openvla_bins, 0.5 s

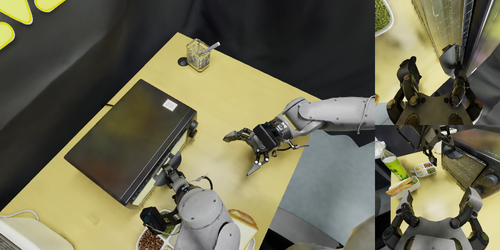R 139 99 616, -86 52 2, -47 -79 39, 119. L -42 160 601, -35 -7 94, -49 -84 -25, 85. Camera 765, 0 -43 -90

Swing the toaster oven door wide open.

128 128 128 128 128 128 255 158 146 119 127 129 128 178
